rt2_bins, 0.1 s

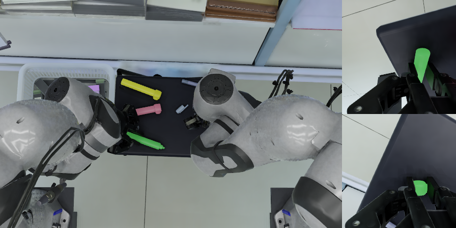R 252 -95 -243, -1 0 -100, -40 91 0, 25. L 205 94 -240, -15 -43 -89, 94 -34 0, 22. Camera -3 -18 1145, 19 1 -98, 0 -100 -1

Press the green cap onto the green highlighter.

0 128 128 128 128 128 128 254 128 128 128 128 128 128 254
